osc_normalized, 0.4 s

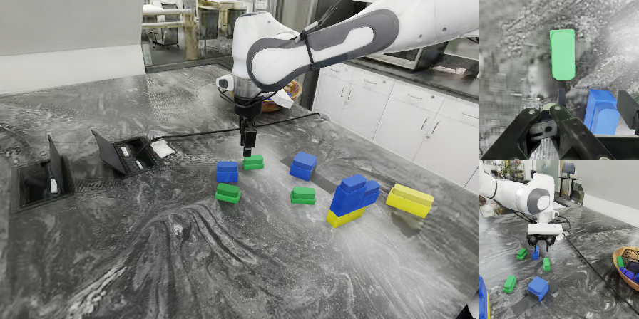R 698 19 89, -1 1 -100, -65 76 1, 56. Camera 375 574 499, 43 -70 -57, -84 -55 4

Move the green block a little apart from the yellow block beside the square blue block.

[-0.003, -0.146, -0.100, 0.002, -0.003, 0.053, -0.26]
